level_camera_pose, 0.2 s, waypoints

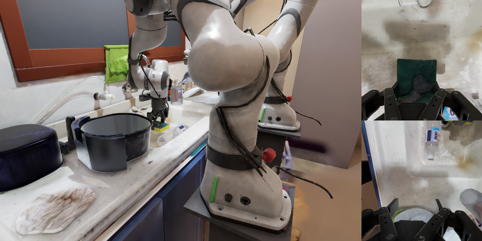R 121 222 1171, 8 99 12, -86 1 50, 81. L -128 419 1018, -8 99 6, 62 0 79, 70. Camera 384, 0 35 94, 100 1 0
R530555543508599512414501550081 L468605505492599506562500579070

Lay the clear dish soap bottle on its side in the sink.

L464610508490599508563500578030
